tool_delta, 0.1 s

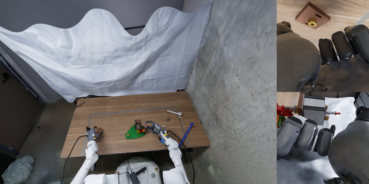R 47 1067 542, -95 -30 -11, 24 -44 -86, 56, tips -76 -133 221, -75 -201 222, -31 -144 124, -10 -148 121, 4 -149 111. L -451 1257 577, 22 89 40, -83 -4 56, 78, tips -63 118 229, -63 210 229, -23 143 133, -4 147 129, 11 154 118. Camera 1311, -2 75 67, 100 3 0

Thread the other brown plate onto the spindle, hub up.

R500500500500500500503t500500500i500500500m500500500r500500500l500500500 L500509499501498496502t500501500i500500500m500500500l500500500
